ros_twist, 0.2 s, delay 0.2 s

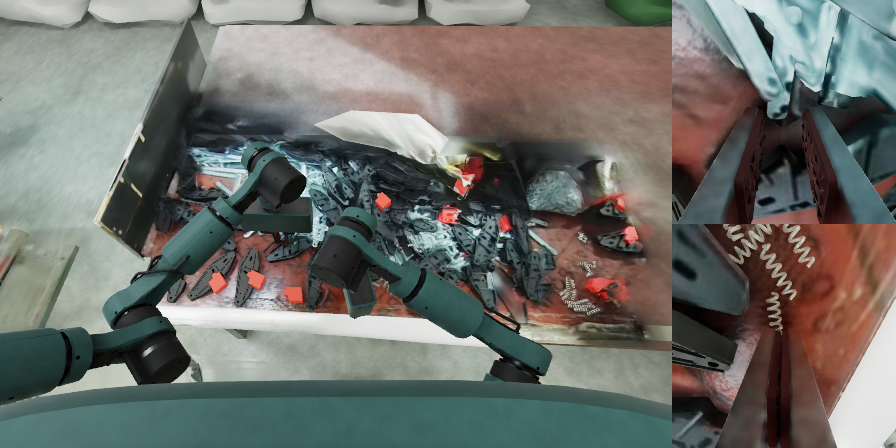R 385 -34 25, -1 0 -100, -98 -20 1, 0. L 514 121 17, 1 0 -100, -5 -100 0, 16. Base. Head 0 60. Camera 166 -2 684, 50 0 -87, -1 -100 0

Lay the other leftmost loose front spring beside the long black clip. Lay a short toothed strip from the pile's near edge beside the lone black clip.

right_twist: {linear: {x: 0.018, y: -0.016, z: 0.003}, angular: {x: 0.00, y: -0.01, z: -0.03}}
right_gripper: {position: 0.013}
left_twist: {linear: {x: 0.000, y: 0.000, z: 0.000}, angular: {x: 0.00, y: 0.00, z: 0.00}}
left_gripper: {position: 0.016}
cmd_vel: {linear: {x: 0.000, y: 0.000}, angular: {z: 0.00}}
head: {pan: 0.00, tilt: 0.00}
